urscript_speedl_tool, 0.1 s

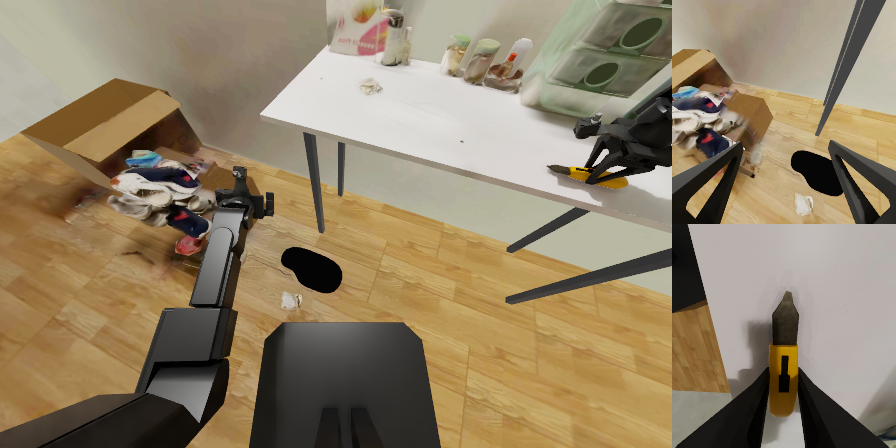R 536 336 313, 0 100 0, 33 0 95, 29. L -252 506 392, -10 53 84, 99 15 2, 99. Base. Camera 351, 0 87 50, 100 0 0

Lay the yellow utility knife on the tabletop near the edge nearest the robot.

speedl(in_tool([0.027, 0.010, -0.105, -0.16, -0.13, -0.03]), a=5) # right
rq_move(218) # right
speedl(in_tool([0.000, 0.000, 0.000, 0.00, 0.00, 0.00]), a=5) # left
rq_move(2) # left
set_base([0.000, 0.000, 0.00])
